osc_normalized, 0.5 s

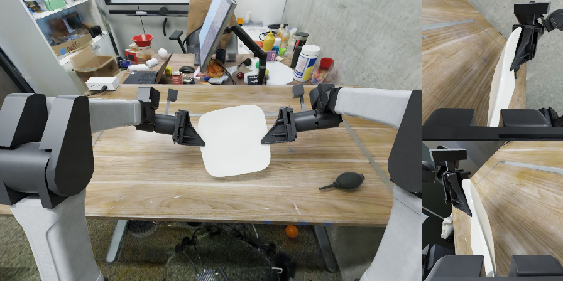R 407 -129 119, 15 92 -36, 71 -35 -61, 3. L 407 67 108, 11 -95 -30, -75 -28 60, 3. Camera 13 24 542, 69 2 -73, 2 -100 -1

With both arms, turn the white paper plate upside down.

[0.021, -0.144, 0.083, -0.108, -0.493, 0.039, 1.00, 0.081, -0.144, 0.076, -0.003, -0.537, -0.185, 1.00]
